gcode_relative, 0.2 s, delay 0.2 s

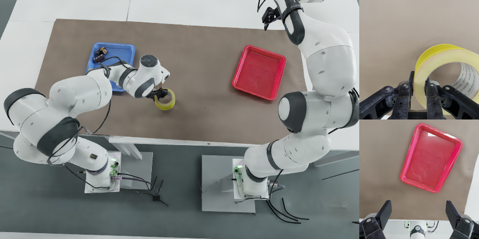R 547 -411 386, -3 -1 -100, 2 -100 1, 88. L 335 126 70, 0 1 -100, 8 -100 -1, 19. Camera -183 -6 1142, 35 0 -94, 4 -100 2

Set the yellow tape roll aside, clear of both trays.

T2 G91 G1 X0.1 Y-0.1 Z-6.2 A0.0 B0.0 C0.0 S0.0
